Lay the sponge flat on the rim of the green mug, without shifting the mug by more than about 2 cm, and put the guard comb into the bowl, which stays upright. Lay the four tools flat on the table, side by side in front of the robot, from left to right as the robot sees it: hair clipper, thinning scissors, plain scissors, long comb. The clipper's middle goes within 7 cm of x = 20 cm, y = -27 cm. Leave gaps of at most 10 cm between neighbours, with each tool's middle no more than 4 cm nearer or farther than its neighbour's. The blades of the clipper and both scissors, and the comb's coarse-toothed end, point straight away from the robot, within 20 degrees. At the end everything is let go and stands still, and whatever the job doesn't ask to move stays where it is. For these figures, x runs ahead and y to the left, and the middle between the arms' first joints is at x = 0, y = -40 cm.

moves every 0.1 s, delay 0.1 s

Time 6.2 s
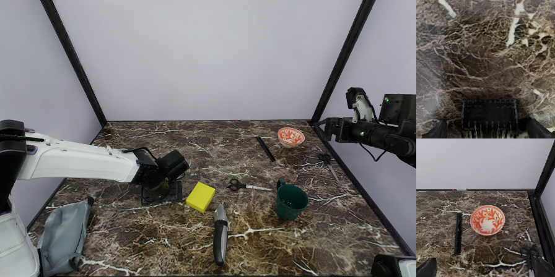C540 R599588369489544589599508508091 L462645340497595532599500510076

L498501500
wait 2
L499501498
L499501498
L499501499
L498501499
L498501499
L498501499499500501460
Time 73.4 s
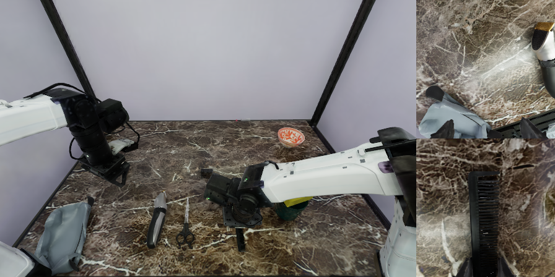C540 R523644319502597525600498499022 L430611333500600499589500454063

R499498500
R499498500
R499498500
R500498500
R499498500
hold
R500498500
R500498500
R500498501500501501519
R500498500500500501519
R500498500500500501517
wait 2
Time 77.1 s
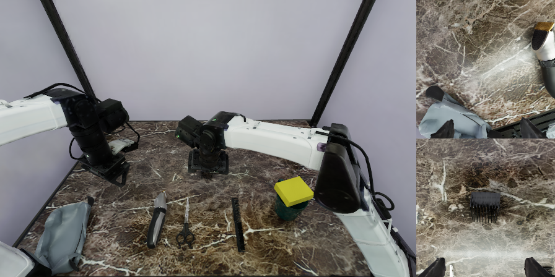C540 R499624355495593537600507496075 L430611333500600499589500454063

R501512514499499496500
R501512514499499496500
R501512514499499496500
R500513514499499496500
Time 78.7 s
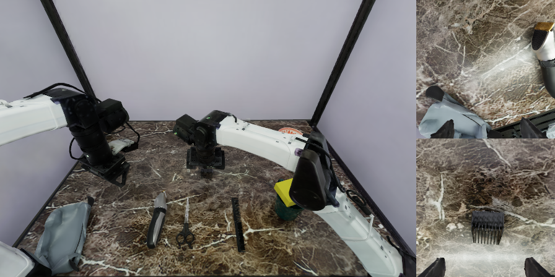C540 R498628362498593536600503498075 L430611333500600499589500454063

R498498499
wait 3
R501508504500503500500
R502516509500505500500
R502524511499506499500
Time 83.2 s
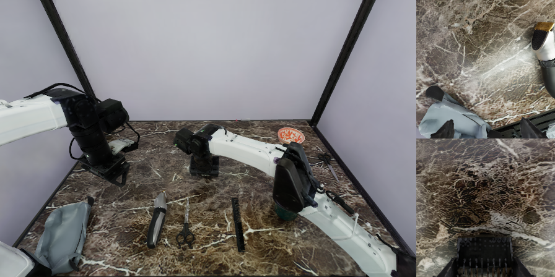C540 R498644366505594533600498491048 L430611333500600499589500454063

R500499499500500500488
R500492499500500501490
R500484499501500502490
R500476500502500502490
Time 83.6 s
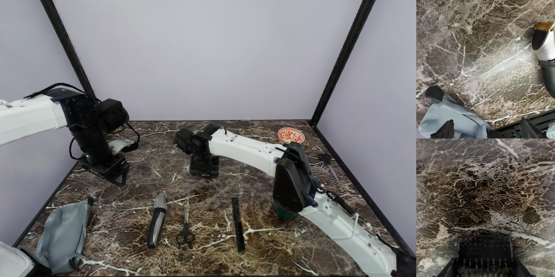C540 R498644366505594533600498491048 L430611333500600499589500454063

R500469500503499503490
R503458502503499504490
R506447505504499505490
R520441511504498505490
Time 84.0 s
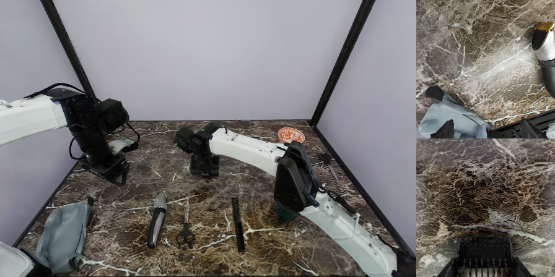C540 R499642366505594533600498491048 L430611333500600499589500454063

R534440518504497504490
R544450523503497502490
R544460528503497503490
R538471527503496502490
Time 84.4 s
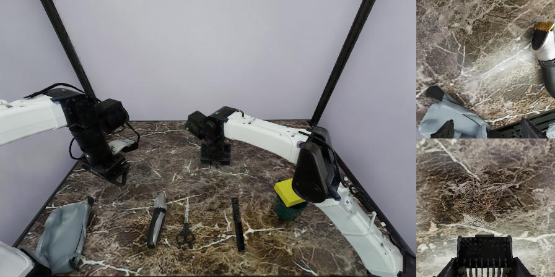C540 R510629370504594533600499491048 L430611333500600499589500454063

R536483523502495501490
R534485522501494501490
R535484522502494502490
R522480518503495503490
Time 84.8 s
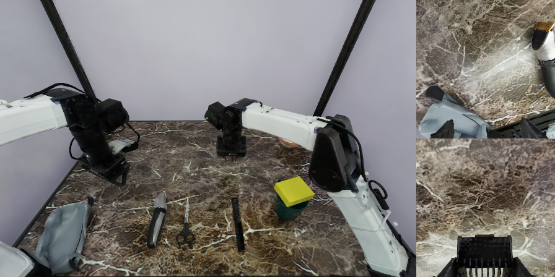C540 R523629376506595531600496492048 L430611333500600499589500454063

R523479519504495503490
R524479520504495503490
R531482521503494503490
R524482517503495503490
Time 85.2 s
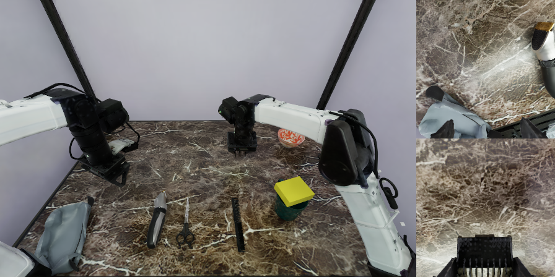C540 R533628380505595530600496494048 L430611333500600499589500454063

R528481520504496503490
R527481521504495503490
R531482521504494503490
R521482517504495503490
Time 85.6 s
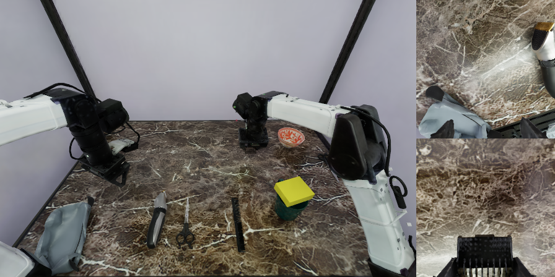C540 R544628385505596528600496495048 L430611333500600499589500454063

R527482519505496503490
R528481520505495503490
R533482522505495503490
R524481519505495503490
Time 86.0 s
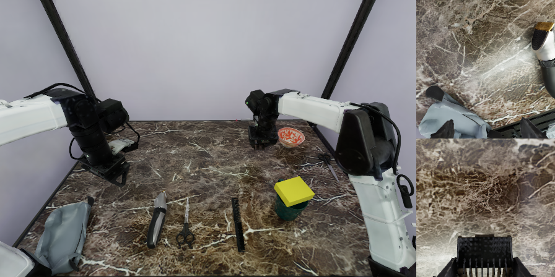C540 R554628389504596528600497497048 L430611333500600499589500454063

R527481520505495502490
R527482520505495502490
R532482522505494502490
R522481519506495503490
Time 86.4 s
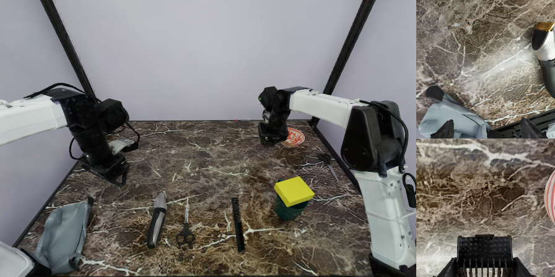C540 R564628394503596527600497498048 L430611333500600499589500454063

R527481523506495502490
R527481525506495502490
R532481528506495502490
R522485523505495502490
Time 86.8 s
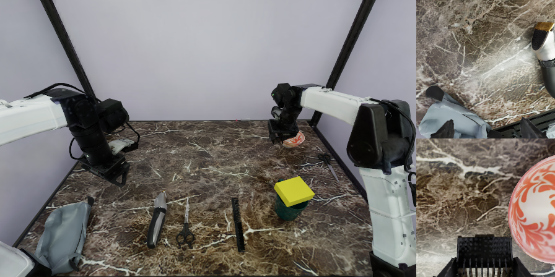C540 R574626398502596529600498500048 L430611333500600499589500454063

R525495519502496501490
R521502515500495501490
R519503515499495501490
R513501513500495501490
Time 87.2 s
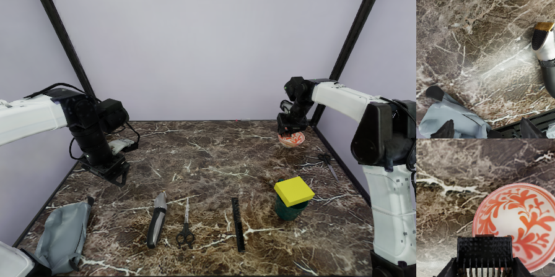C540 R583623403501595532600499500048 L430611333500600499589500454063

R514499512501496500490
R512499510501496500490
R510498511501497501490
R509499511501497501490
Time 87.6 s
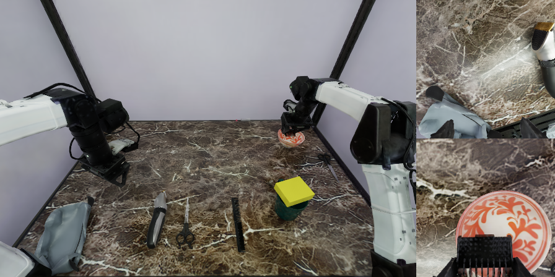C540 R588624405501595532600499502048 L430611333500600499589500454063

R507500510
R506501508
R506500508
R506501509
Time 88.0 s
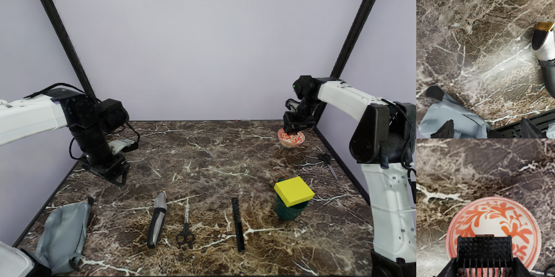C540 R591624407500595531600499503048 L430611333500600499589500454063

R506500509
R504500508
R501500506
R500499505
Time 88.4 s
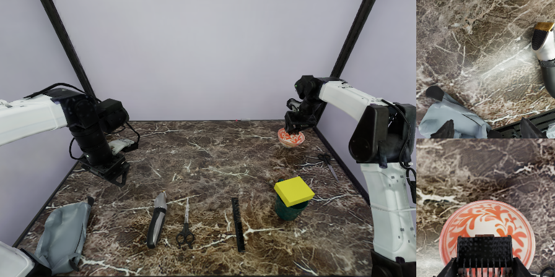C540 R593624408500595531600499503048 L430611333500600499589500454063

R499499506
R499499505
R500500505
R500500503
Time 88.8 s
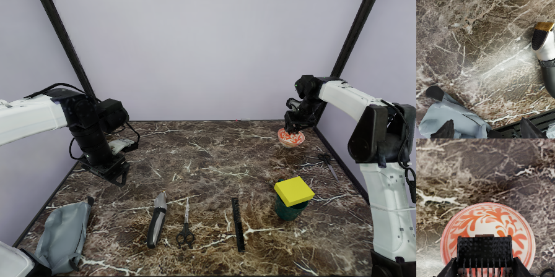C540 R592624409499595532600499504048 L430611333500600499589500454063

R501500502
hold
hold
hold
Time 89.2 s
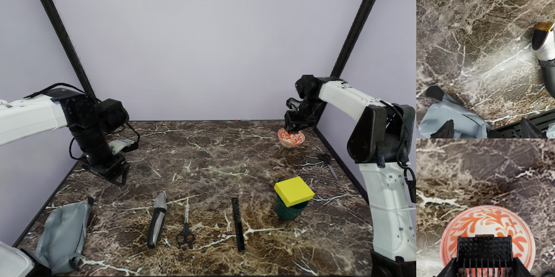C540 R593624409499595532600500505048 L430611333500600499589500454063

hold
R500508500
R500516500
R500522500
R500523500
R500514503
R500509504503500500490
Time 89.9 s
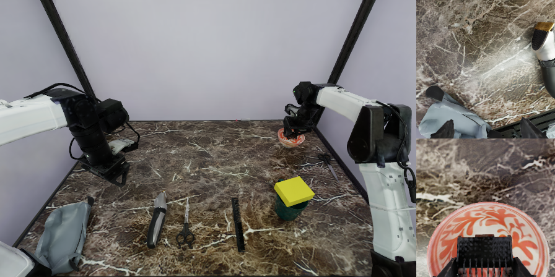C540 R593631408499596529600500505048 L430611333500600499589500454063

R500506504503500500490
R500506503
R500506502
R500507501
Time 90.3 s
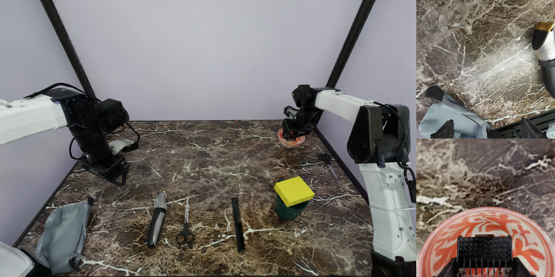C540 R593634409499595530600500505048 L430611333500600499589500454063

R500506501
R500506500
R500504501
R500504500
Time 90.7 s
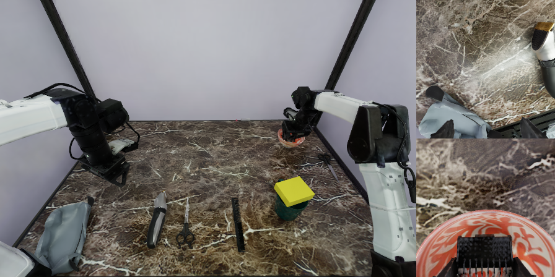C540 R593636409499595531600500505048 L430611333500600499589500454063

hold
R500501500501500500514
R500501499501500500512
R500501499501500500511
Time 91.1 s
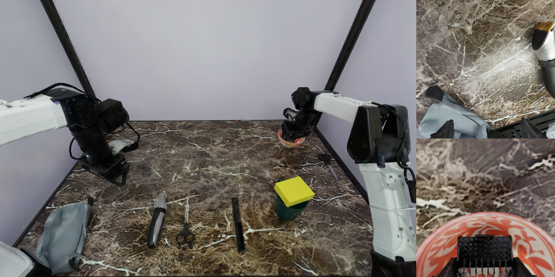C540 R593637409499595531600500505054 L430611333500600499589500454063

hold
R500496500
R499494500
R499494499
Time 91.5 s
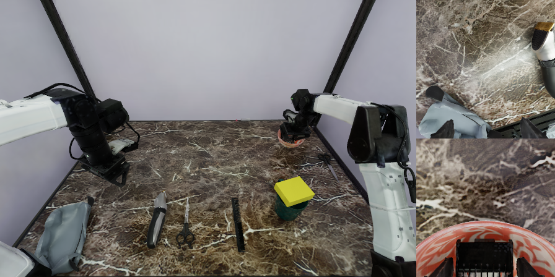C540 R593638409499595531600500505059 L430611333500600499589500454063

R499494499
R500495499
R499494499
R500495499
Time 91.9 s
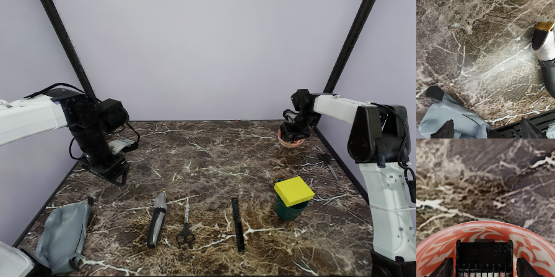C540 R593638409499595532600500505059 L430611333500600499589500454063

R500495499
R500497499
hold
hold
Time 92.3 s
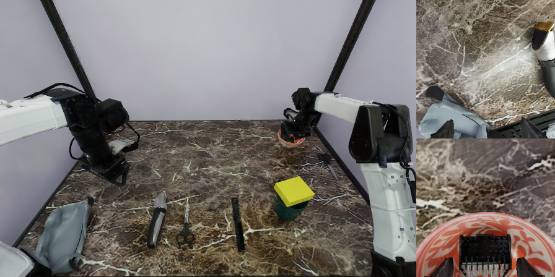C540 R593637409499595532600500505059 L430611333500600499589500454063

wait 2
R499492500
R500484500
R500471500
R500459503
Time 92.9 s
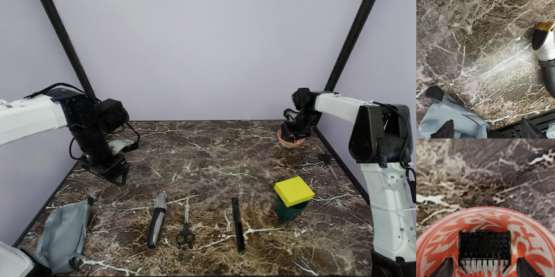C540 R593636408499595530600500505059 L430611333500600499589500454063

R502456502501501499500
R504460497499502498500
R510467487494504497500
R516474478491505496500
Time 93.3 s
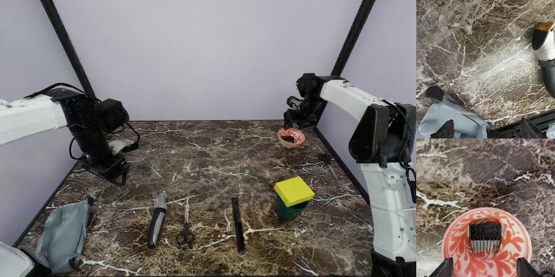C540 R593620409499594534600500505059 L430611333500600499589500454063

R525485469488506495491
R533499463485507494491
R537501459485507494493
R538495459488506494491
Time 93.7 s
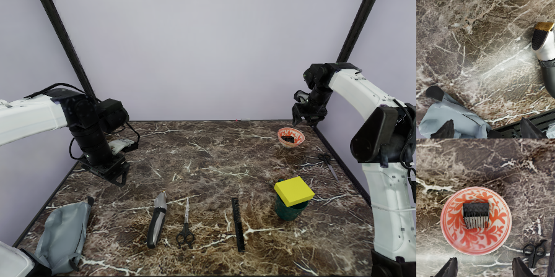C540 R598614402502596526600497501051 L430611333500600499589500454063

R537490459490505494492
R536488461491504494495
R536493463491504494500
R534500465491504494500
